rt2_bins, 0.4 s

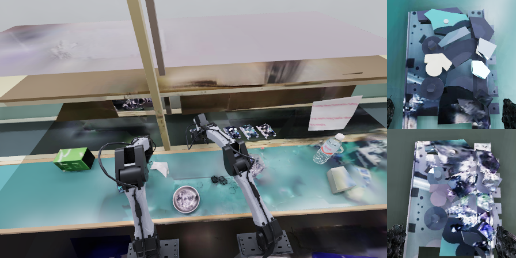R 609 -14 21, 55 14 -82, 25 -97 0, 78. L 345 361 29, -24 52 -82, 91 41 -1, 93. Camera -118 49 854, 69 -3 -72, -6 -100 -3

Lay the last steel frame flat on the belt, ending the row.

0 128 128 128 128 128 129 0 128 128 128 128 128 128 110
